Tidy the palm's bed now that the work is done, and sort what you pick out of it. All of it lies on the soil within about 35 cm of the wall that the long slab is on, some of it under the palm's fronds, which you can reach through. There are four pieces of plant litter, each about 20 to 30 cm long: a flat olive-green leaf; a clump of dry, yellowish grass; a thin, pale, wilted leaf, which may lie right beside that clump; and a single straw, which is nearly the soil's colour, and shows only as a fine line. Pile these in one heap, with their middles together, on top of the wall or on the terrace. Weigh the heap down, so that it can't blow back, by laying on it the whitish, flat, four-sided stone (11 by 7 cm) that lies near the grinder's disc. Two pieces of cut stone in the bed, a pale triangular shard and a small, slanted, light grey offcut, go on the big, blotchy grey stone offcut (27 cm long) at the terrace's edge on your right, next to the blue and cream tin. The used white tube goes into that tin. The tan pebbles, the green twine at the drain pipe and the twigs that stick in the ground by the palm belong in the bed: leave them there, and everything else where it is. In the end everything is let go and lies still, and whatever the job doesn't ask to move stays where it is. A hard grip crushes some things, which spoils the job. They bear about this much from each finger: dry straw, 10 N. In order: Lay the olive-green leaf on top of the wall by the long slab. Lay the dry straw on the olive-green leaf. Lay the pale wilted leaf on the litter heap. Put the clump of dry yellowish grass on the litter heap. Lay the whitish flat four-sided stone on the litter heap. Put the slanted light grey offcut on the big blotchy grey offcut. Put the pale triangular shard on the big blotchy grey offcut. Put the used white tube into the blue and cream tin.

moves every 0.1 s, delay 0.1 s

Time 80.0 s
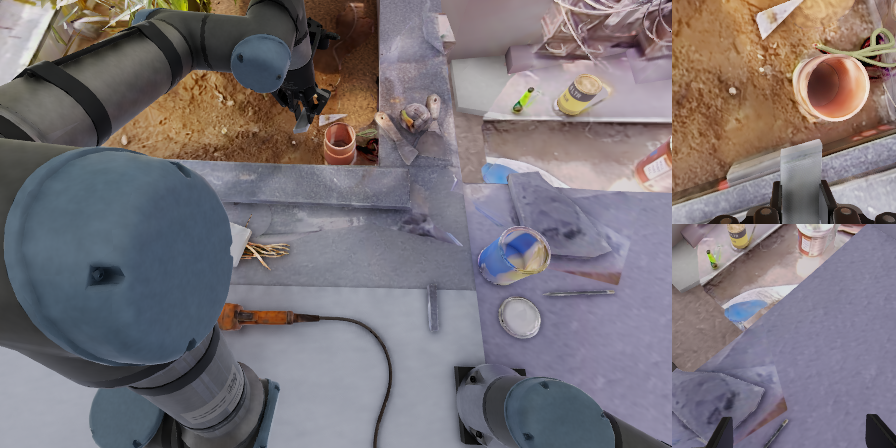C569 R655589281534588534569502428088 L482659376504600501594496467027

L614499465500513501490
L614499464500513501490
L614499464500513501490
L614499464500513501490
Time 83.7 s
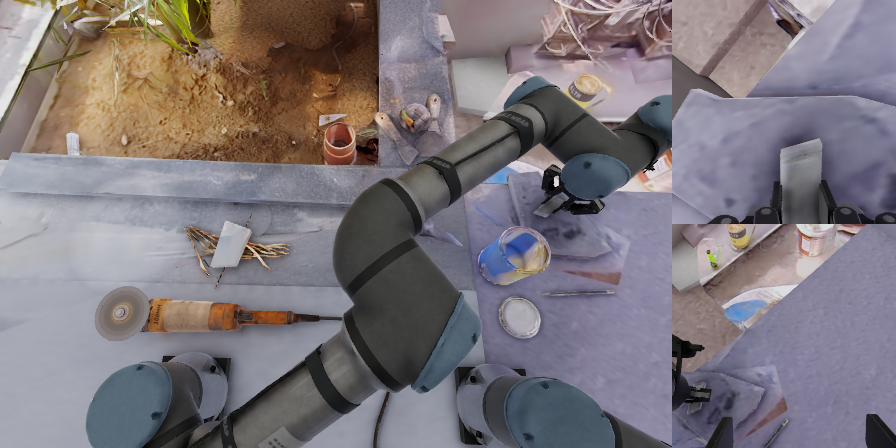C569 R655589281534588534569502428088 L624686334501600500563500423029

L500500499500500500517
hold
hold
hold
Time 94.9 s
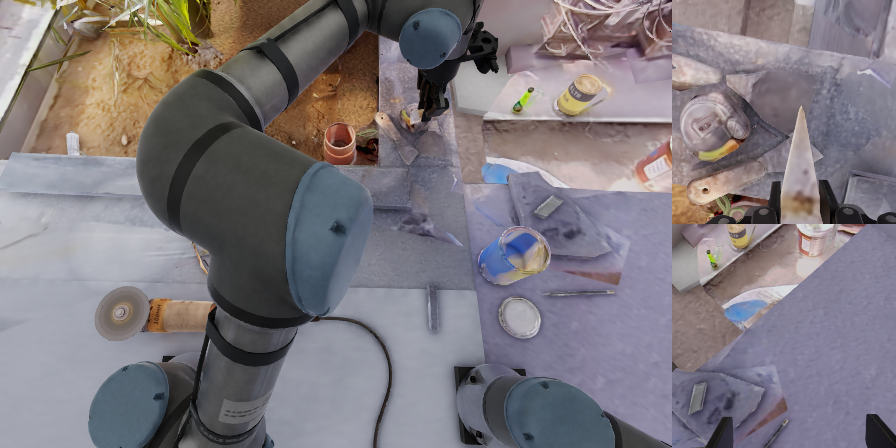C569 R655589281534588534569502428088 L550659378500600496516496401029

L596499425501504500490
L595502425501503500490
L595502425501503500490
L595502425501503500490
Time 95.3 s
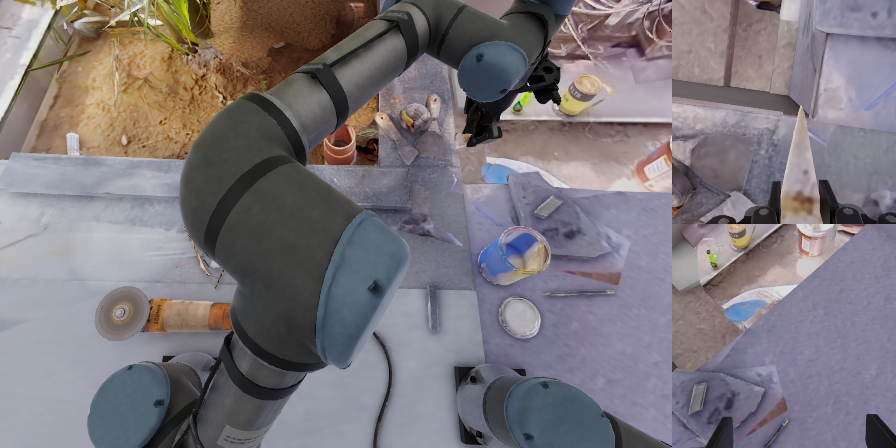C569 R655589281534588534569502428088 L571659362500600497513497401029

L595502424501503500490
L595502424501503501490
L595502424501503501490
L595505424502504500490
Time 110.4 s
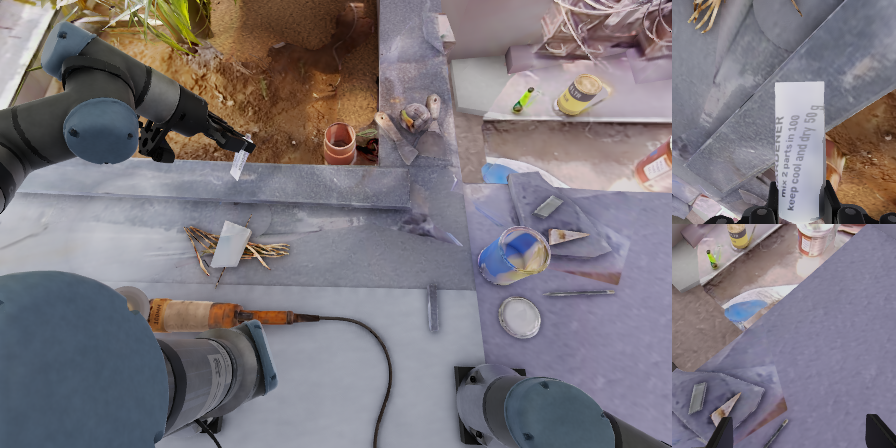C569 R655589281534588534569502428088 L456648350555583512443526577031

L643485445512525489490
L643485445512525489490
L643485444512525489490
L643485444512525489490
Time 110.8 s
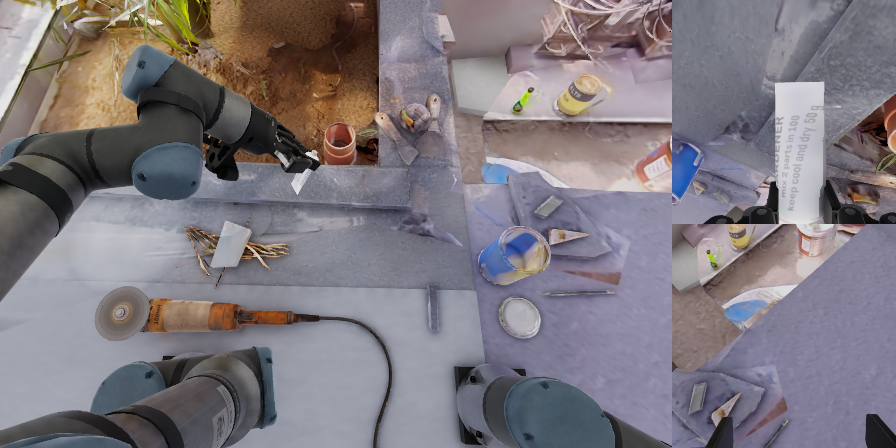C569 R655589281534588534569502428088 L486645340562578509460523589031

L643485443512525489490
L644485443512525489490
L644485443512525489490
L644484444512525489490
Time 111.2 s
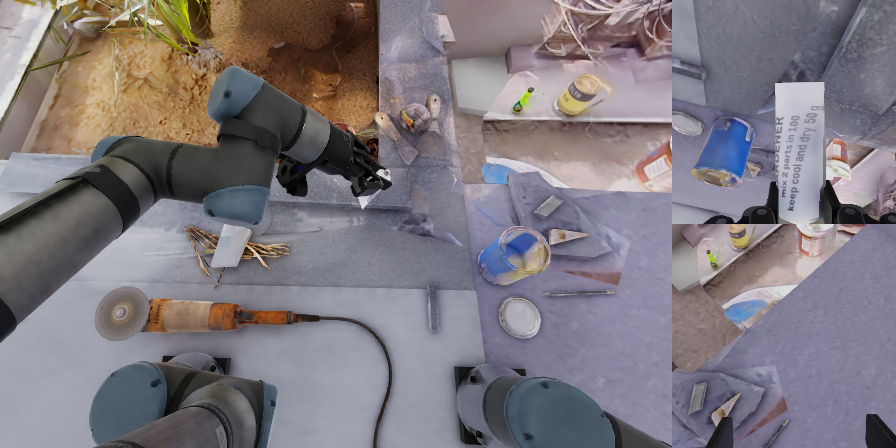C569 R655589281534588534569502428088 L520642327570571502481516597031

L641487445512524489490
L639489445511524489490
L628493449509519491490
L618497453507514493490
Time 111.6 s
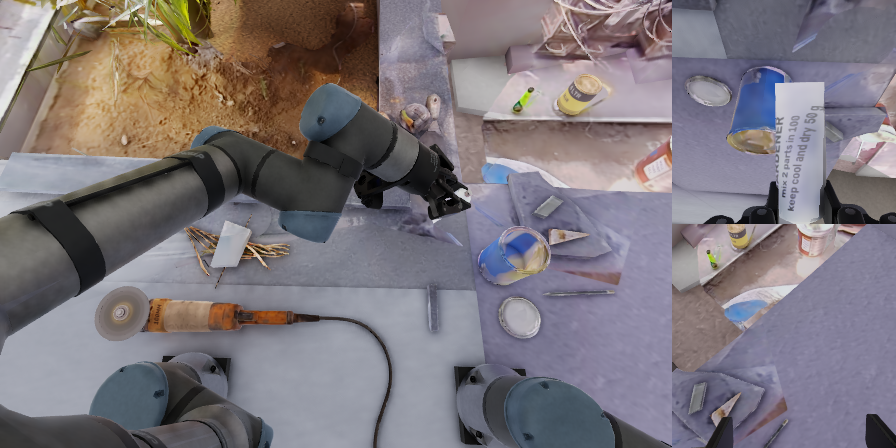C569 R655589281534588534569502428088 L559638313576564493505505600031

L601501460504509496490
L587504465502505498490
L568505473501503499490
L553505479
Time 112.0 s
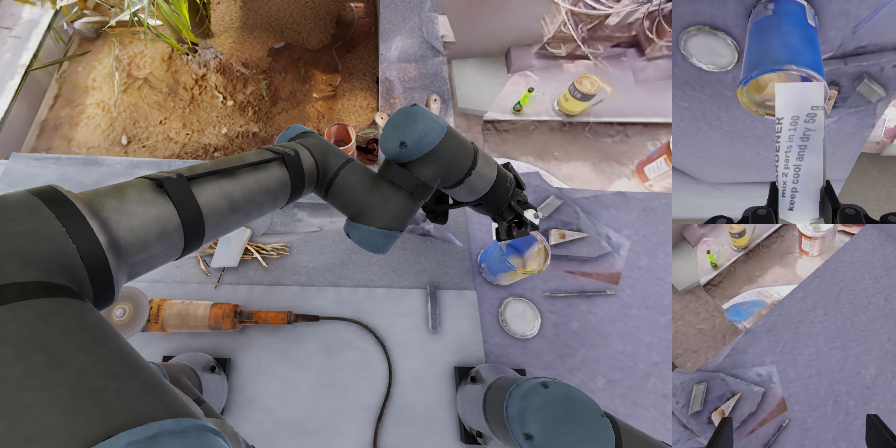C569 R655589281534588534569502428088 L585638304578562489514500599031

L538504485
L527503490
L517502494
L510502497
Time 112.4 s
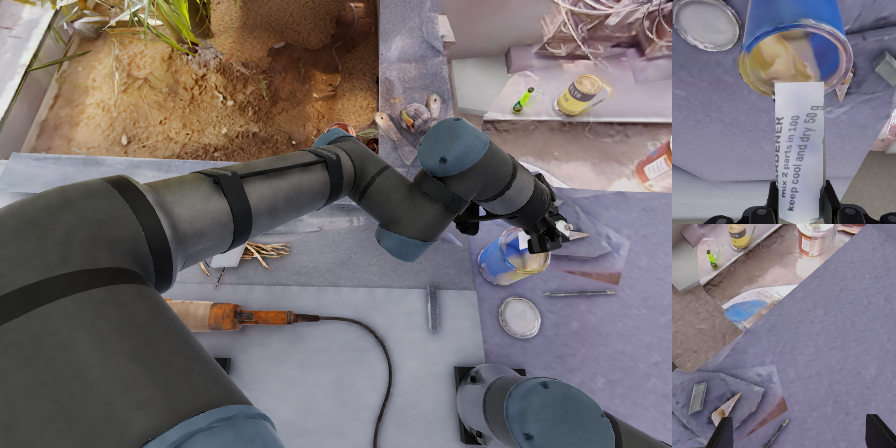C569 R655589281534588534569502428088 L595639299578561488515500599031

L505501498
L502501499
hold
hold
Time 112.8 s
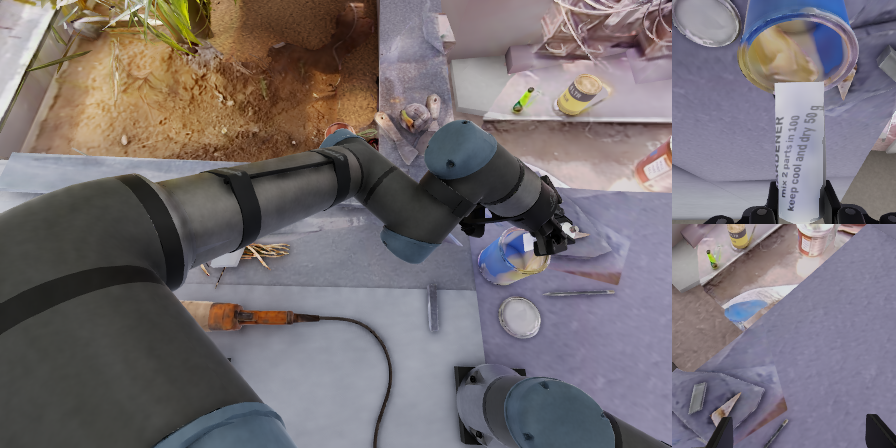C569 R655589281534588534569502428088 L597639299578561488515500599031

hold
L499506501
L499512501
L498521502
L497530502
L497535502
L497539501
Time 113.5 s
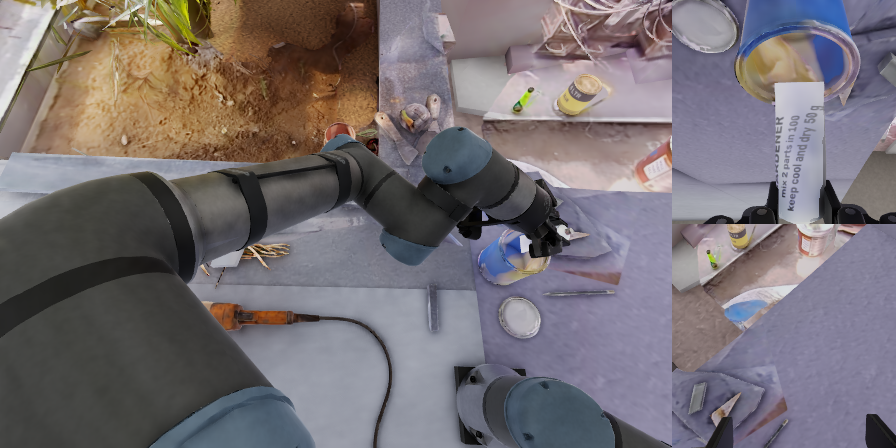C569 R655589281534588534569502428088 L597643299578561488515500599031

L497540500
L497541500
L498542500
L498542500
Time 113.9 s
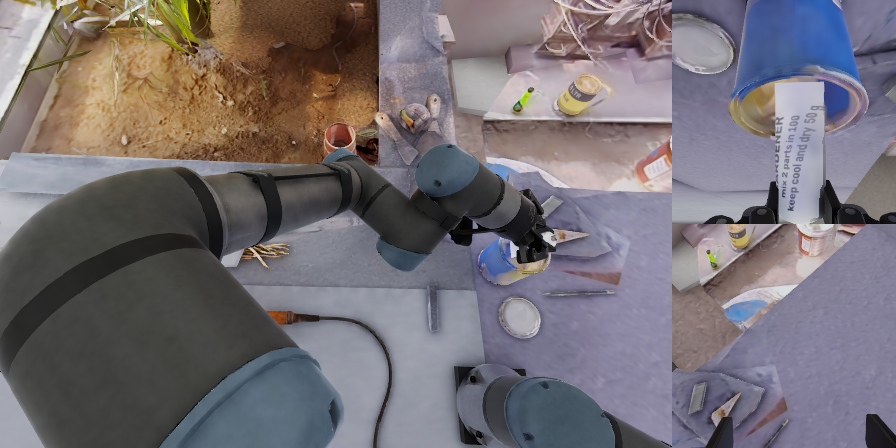C569 R655589281534588534569502428088 L596651299578561488515500599031

L498538500
L498534500
L498527500
L498520500
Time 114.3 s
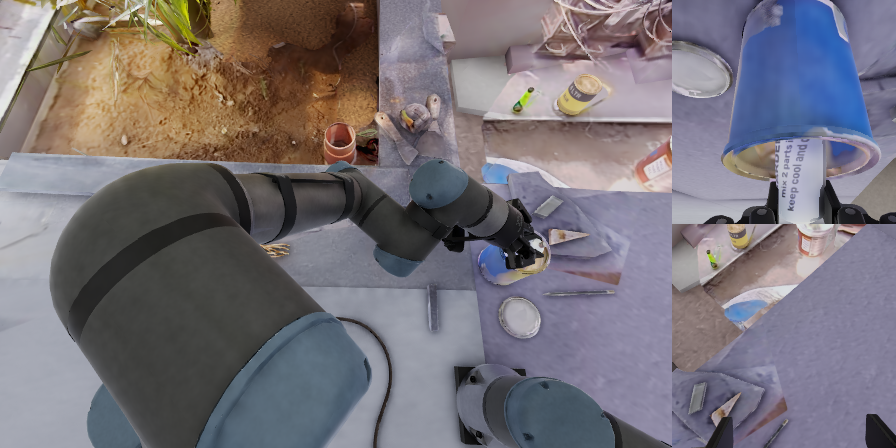C569 R655589281534588534569502428088 L596661299578561488515500599031

L499513500
L499508500
L499505500
L499503500
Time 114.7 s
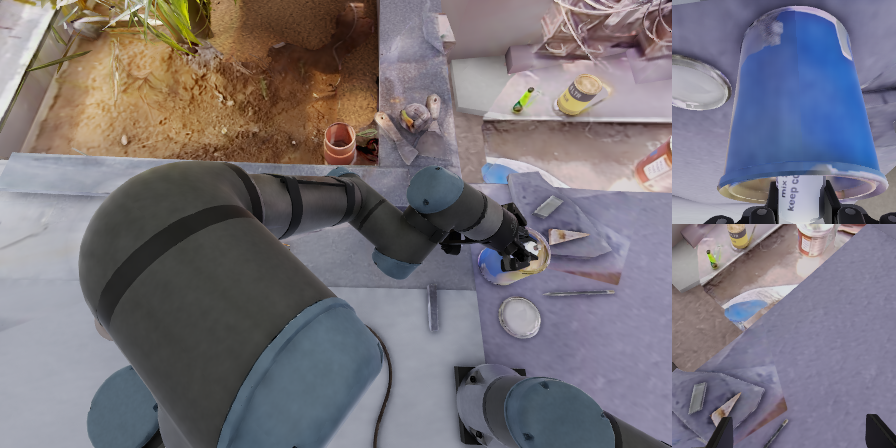C569 R655589281534588534569502428088 L596665299578561488515500599031

hold
hold
hold
hold
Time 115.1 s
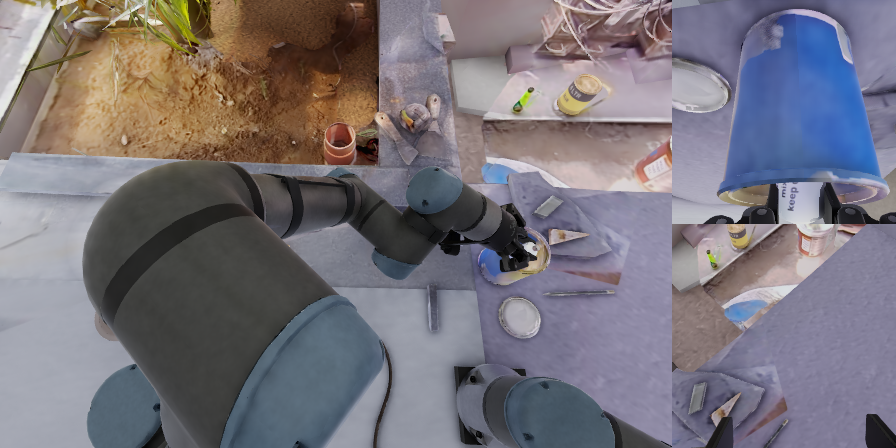C569 R655589281534588534569502428088 L596666299578561488515500599031

hold
L500499500500500500514
L500499500500500500509
L500499500500500500509
L500499500500500500509
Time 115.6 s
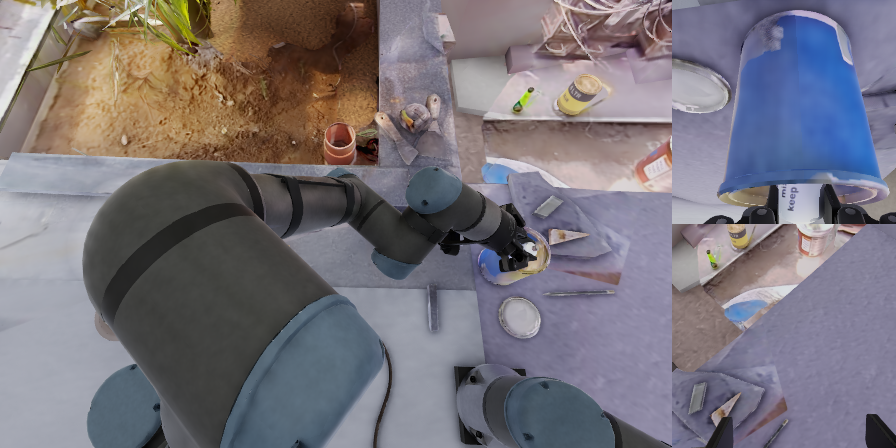C569 R655589281534588534569502428088 L596666299578561488515500599032

L500499500500500500507
hold
hold
hold
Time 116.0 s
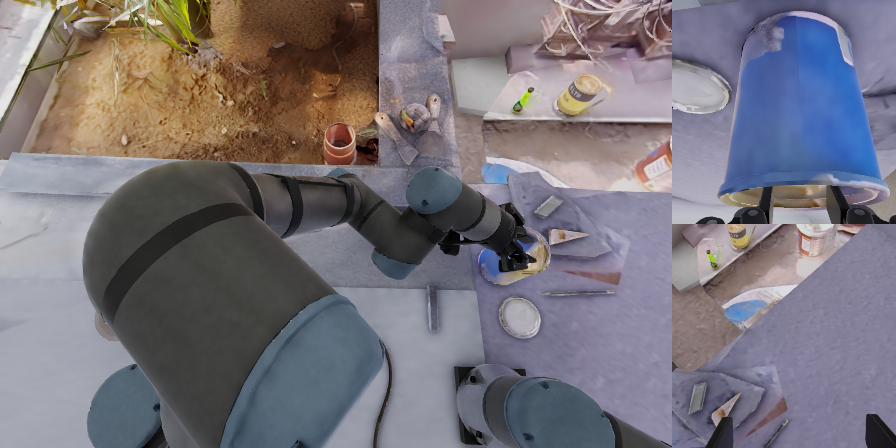C569 R655589281534588534569502428088 L596666299578561488515500599039

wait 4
L498495500
L496491501
L490479502
L485469502
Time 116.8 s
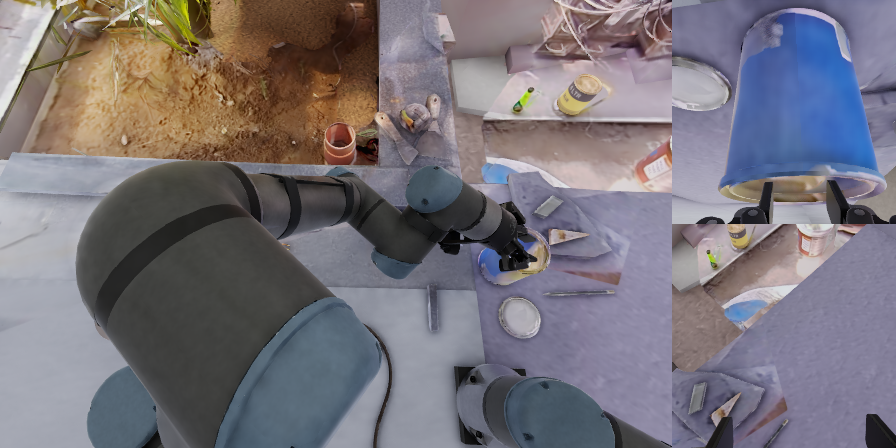C569 R655589281534588534569502428088 L595665300578561488515500599039

L479457503
L474448503
L474448503
L474450503
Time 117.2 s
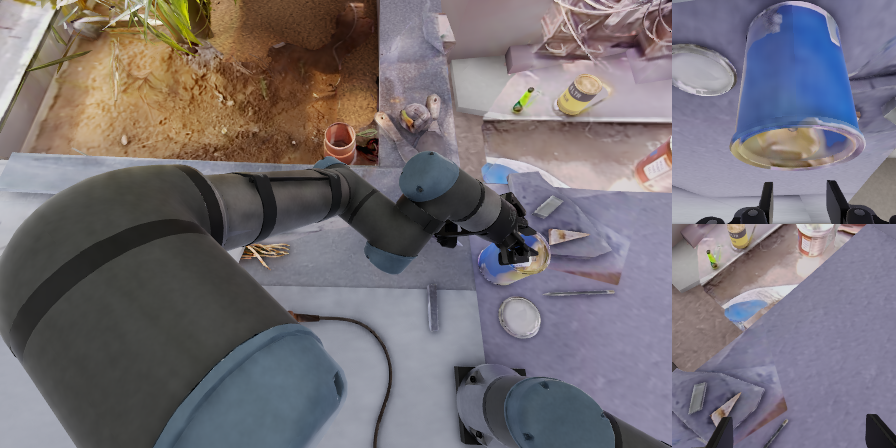C569 R655589281534588534569502428088 L591656300578561488515500599039

L479459502
L483467502
L488477501
L491484501
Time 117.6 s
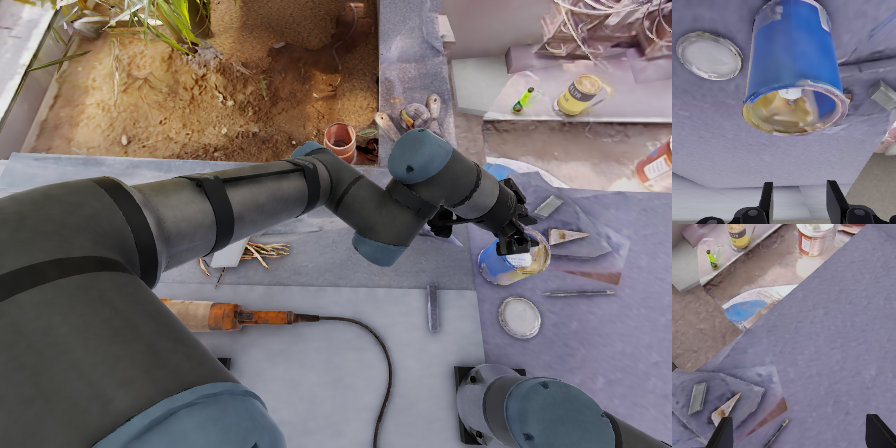C569 R655589281534588534569502428088 L586646301578561488515500599039

L494490500
L496494500
L498497500
hold
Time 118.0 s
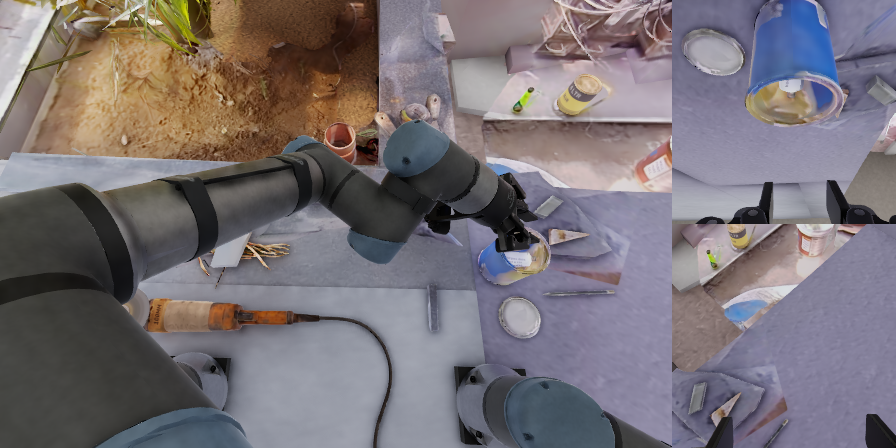C569 R655589281534588534569502428088 L584642301578561488515500599039

hold
hold
hold
hold
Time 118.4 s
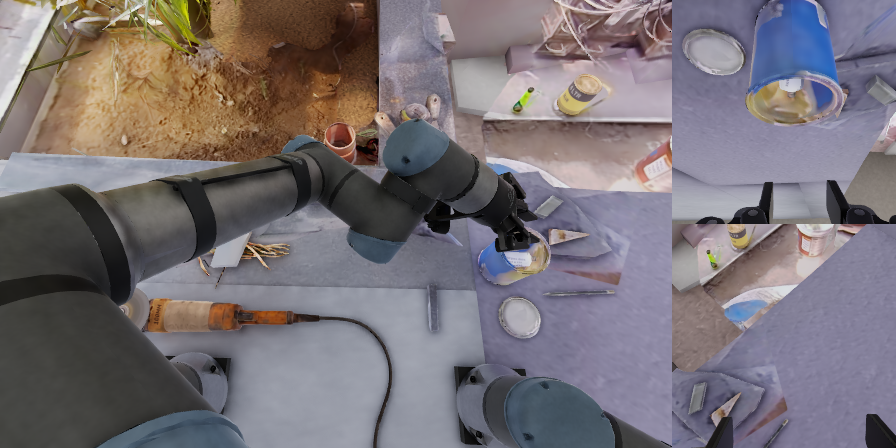C569 R655589281534588534569502428088 L584641301578561488515500599039

hold
hold
hold
hold
